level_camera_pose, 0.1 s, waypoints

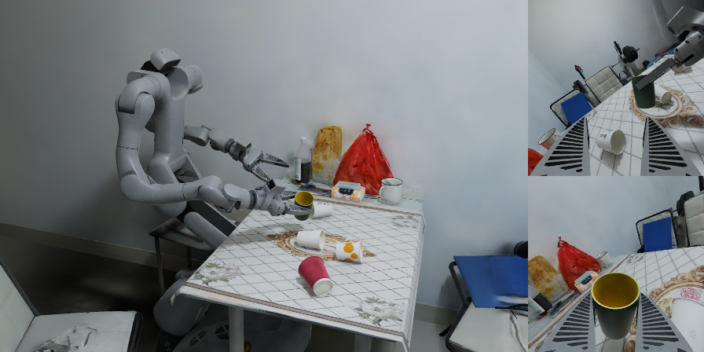R 145 735 1717, 79 29 54, 38 45 -81, 73. L 61 685 1905, 80 29 -53, -60 50 -63, 94. Camera 878, 0 34 94, 100 0 0
R536684679579529554538545419073 L515671726580529447440550437094

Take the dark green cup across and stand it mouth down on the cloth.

R535683679579526555537552423067 L515673723580529447440549437093
